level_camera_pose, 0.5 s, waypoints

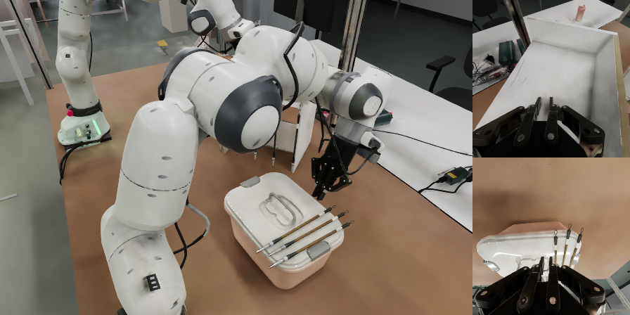R 227 654 666, -35 89 -30, 55 -6 -83, 15. L 92 544 1210, 51 86 -7, -12 -1 -99, 23. Camera 878, 0 62 79, 100 1 0
R557664417465589470555494417015 L523636553551586493488499401023

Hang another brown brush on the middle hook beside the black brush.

R560668410452582468556500417016 L523644554550587494488500401023
